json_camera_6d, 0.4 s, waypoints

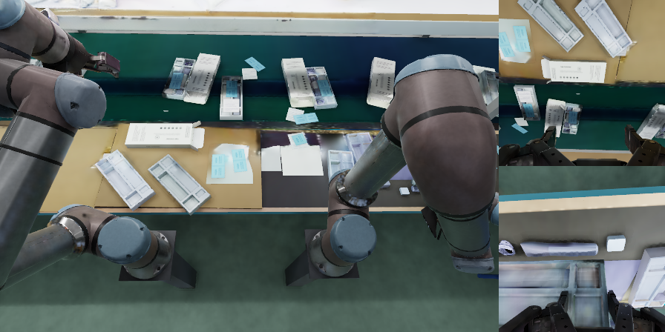R 650 38 956, 2 -27 96, -100 -6 0, 55. L -391 -240 689, -3 -2 100, -100 3 -3, 88. Camera 930, 2 -49 -87
{"right": {"position": [0.650, 0.038, 0.956], "rotation": [-0.054, 0.961, 0.271, -0.998, -0.056, 0.003], "gripper": 0.055}, "left": {"position": [-0.391, -0.240, 0.689], "rotation": [0.025, 0.999, 0.022, -0.999, 0.025, -0.028], "gripper": 0.088}}

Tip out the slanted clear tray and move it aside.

{"right": {"position": [0.744, 0.032, 0.964], "rotation": [-0.040, 0.929, -0.367, -0.998, -0.019, 0.059], "gripper": 0.015}, "left": {"position": [-0.391, -0.240, 0.689], "rotation": [0.025, 0.999, 0.022, -0.999, 0.025, -0.028], "gripper": 0.088}}
